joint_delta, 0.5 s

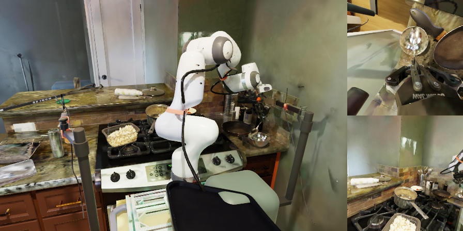R joints -34 14 -27 -115 -17 136 25, 275 -571 145, -19 -30 -93, 93 26 -28, 7. Camera -775 261 653, 90 -24 -37, -26 -97 0

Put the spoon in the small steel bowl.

R506516490515485505509493
